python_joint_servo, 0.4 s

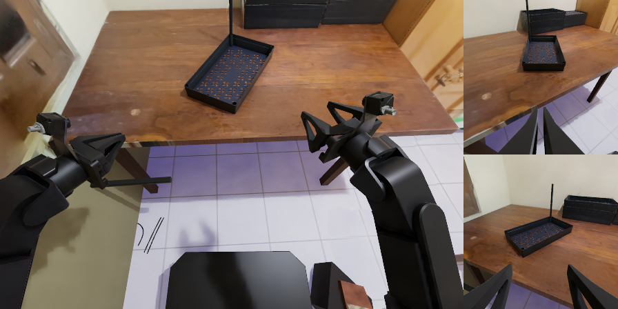R joints 9 12 2 -123 -19 14 31, 497 -149 220, 91 40 -11, 40 -91 0, 61. L joints -18 -28 14 121 39 -24 -35, 456 255 191, 84 -44 -31, -47 -88 0, 6. Torso joints 60. Base. Camera 221 28 537, 49 0 -87, -1 -100 0
right.servo_j([0.149, 0.208, 0.031, -2.155, -0.328, 0.241, 0.542])
right.gripper.move(0.061)
left.servo_j([-0.308, -0.484, 0.249, 2.107, 0.675, -0.415, -0.613])
left.gripper.move(0.006)
torso.move(0.060)
base.move(0.000, 0.000, 0.000)

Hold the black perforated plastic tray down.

right.gripper.move(0.060)
base.move(0.020, 0.000, 0.000)
